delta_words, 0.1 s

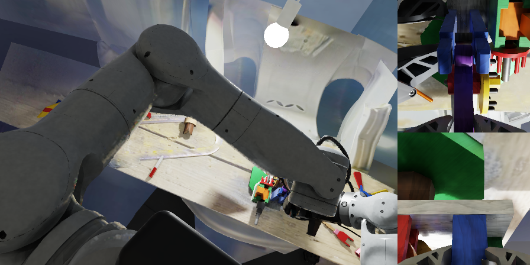R 222 875 129, -67 70 23, -33 0 -94, 22. L 221 800 171, 8 97 24, -94 0 33, 11. Camera 972, 0 94 33, 100 0 0

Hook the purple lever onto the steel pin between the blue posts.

R tipaway 0 close 22 L left 1 down 2 tipaway 1 cw 1 close 11
